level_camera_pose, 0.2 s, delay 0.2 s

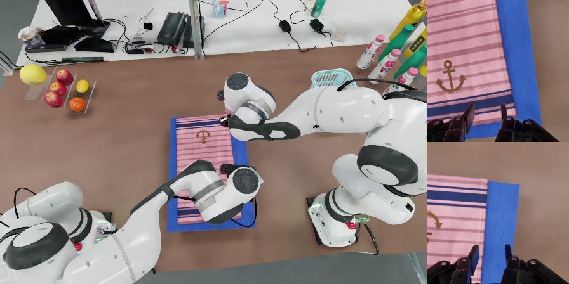R 78 947 557, 4 99 11, 98 -6 18, 40. L 48 949 234, -5 99 10, 100 6 -8, 40. Camera 1134, -2 89 45, 100 2 0
R519737389504599511598494518040 L512737309495599510600506492040

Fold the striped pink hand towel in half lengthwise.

R517739397501600501600499506040 L520739315499600501600501503039
